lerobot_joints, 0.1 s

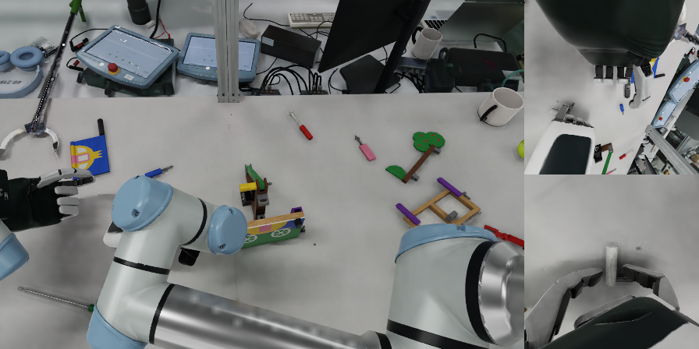R joints 25 -13 57 -217 -93 -141, 456 214 12, -5 -11 -99, 41 90 -12, 26, tips 24 109 203, 29 148 205, 11 102 144, -14 105 142, -31 108 141. L joints -49 -112 -100 55 111 -27, 613 331 124, 43 -90 -4, 17 13 -98, 24, tips -29 101 209, -31 139 211, -15 98 148, 10 103 143, 26 109 141. Camera 189 -13 804, 52 -6 -85, -5 -100 4
{"right_j1.pos": 24.9, "right_j2.pos": -13.4, "right_j3.pos": 56.6, "right_j4.pos": -217.1, "right_j5.pos": -92.8, "right_j6.pos": -141.2, "right_grip.pos": 28, "right_thumb_x.pos": 24.2, "right_thumb_y.pos": 109.3, "right_thumb_z.pos": 202.9, "right_index_x.pos": 29.4, "right_index_y.pos": 147.5, "right_index_z.pos": 205.2, "right_middle_x.pos": 11.0, "right_middle_y.pos": 102.3, "right_middle_z.pos": 144.2, "right_ring_x.pos": -14.0, "right_ring_y.pos": 104.6, "right_ring_z.pos": 142.1, "right_little_x.pos": -31.4, "right_little_y.pos": 107.9, "right_little_z.pos": 141.2, "left_j1.pos": -48.6, "left_j2.pos": -112.0, "left_j3.pos": -99.6, "left_j4.pos": 55.3, "left_j5.pos": 110.6, "left_j6.pos": -27.4, "left_grip.pos": 25, "left_thumb_x.pos": -28.5, "left_thumb_y.pos": 101.1, "left_thumb_z.pos": 209.4, "left_index_x.pos": -31.3, "left_index_y.pos": 138.8, "left_index_z.pos": 211.1, "left_middle_x.pos": -14.5, "left_middle_y.pos": 97.9, "left_middle_z.pos": 147.9, "left_ring_x.pos": 9.8, "left_ring_y.pos": 103.3, "left_ring_z.pos": 143.4, "left_little_x.pos": 26.4, "left_little_y.pos": 108.6, "left_little_z.pos": 140.5}

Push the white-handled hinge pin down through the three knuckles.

{"right_j1.pos": 24.9, "right_j2.pos": -13.7, "right_j3.pos": 56.6, "right_j4.pos": -216.3, "right_j5.pos": -92.8, "right_j6.pos": -141.0, "right_grip.pos": 10, "right_thumb_x.pos": 23.6, "right_thumb_y.pos": 110.9, "right_thumb_z.pos": 201.8, "right_index_x.pos": 29.0, "right_index_y.pos": 141.1, "right_index_z.pos": 202.9, "right_middle_x.pos": 11.0, "right_middle_y.pos": 102.3, "right_middle_z.pos": 144.2, "right_ring_x.pos": -14.0, "right_ring_y.pos": 104.6, "right_ring_z.pos": 142.1, "right_little_x.pos": -31.4, "right_little_y.pos": 107.9, "right_little_z.pos": 141.2, "left_j1.pos": -48.6, "left_j2.pos": -112.0, "left_j3.pos": -99.6, "left_j4.pos": 55.3, "left_j5.pos": 110.6, "left_j6.pos": -27.4, "left_grip.pos": 32, "left_thumb_x.pos": -28.3, "left_thumb_y.pos": 101.8, "left_thumb_z.pos": 209.0, "left_index_x.pos": -31.3, "left_index_y.pos": 138.7, "left_index_z.pos": 211.1, "left_middle_x.pos": -14.5, "left_middle_y.pos": 97.9, "left_middle_z.pos": 147.9, "left_ring_x.pos": 9.7, "left_ring_y.pos": 103.3, "left_ring_z.pos": 143.1, "left_little_x.pos": 26.4, "left_little_y.pos": 108.6, "left_little_z.pos": 140.5}
